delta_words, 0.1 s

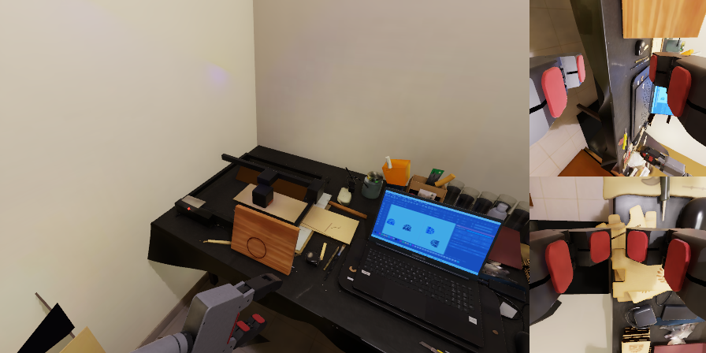R 849 754 243, -7 100 -1, -86 -6 50, 3. L -1 701 399, 55 57 61, 38 -82 43, 106. Base. Camera 802, -1 56 83, 100 1 0

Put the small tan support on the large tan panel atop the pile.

R right 4 down 1 near 3 tipnear 1 close 3 L right 0 tipaway 0 B500500500
